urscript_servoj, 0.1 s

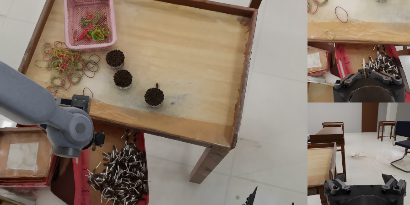R joints -100 70 31 127 16 -14 -1, 416 -213 305, 95 14 -29, 15 -99 2, 90. L joints 138 33 -60 -125 -152 -18 -49, 304 273 179, 19 9 -98, 46 -89 1, 4. Camera 144 -44 1193, 33 22 -92, 56 -83 0
servoj([-1.7430, 1.2287, 0.5362, 2.2241, 0.2798, -0.2492, -0.0163]) # right
rq_move(0) # right
servoj([2.4116, 0.5747, -1.0470, -2.1860, -2.6575, -0.3090, -0.8578]) # left
rq_move(242) # left

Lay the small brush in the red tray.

servoj([2.5437, 0.6383, -1.0772, -2.1106, -2.6461, -0.3609, -0.7977]) # left
rq_move(255) # left
